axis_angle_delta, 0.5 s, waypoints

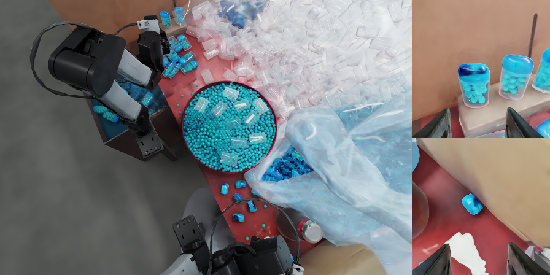R 192 -327 123, 44 -54 -72, -70 -71 10, 45. L 197 522 100, 30 92 -23, 95 -32 -3, 45. Camera 118 -70 723, 11 22 -97, 89 -45 0

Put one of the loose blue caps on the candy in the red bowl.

right position: 4.1 -2.0 -7.3; rotation: -0.38 -0.60 -0.71 28.3; gripper: 4.5
left position: 0.1 -0.2 0.4; rotation: -0.01 -0.96 0.29 1.5; gripper: 4.5
